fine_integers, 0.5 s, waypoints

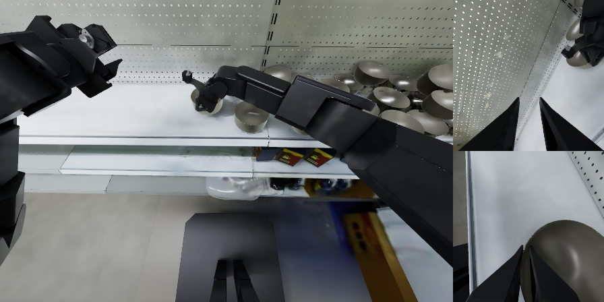R 631 131 47, 18 60 -78, 96 -27 2, 11. L 538 270 283, 96 -16 -23, -28 -37 -88, 33. Base. Camera 217 24 428, 49 0 -87, 0 -100 0
63071,13056,4669,-21060,-16081,-7483,1070,53804,27018,28257,-16588,12754,-14632,3324,0,0,0

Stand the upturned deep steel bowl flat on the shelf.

63084,12488,5660,-21428,-16004,-7224,0,53822,27013,28233,-16594,12750,-14631,3342,-19,-14,0
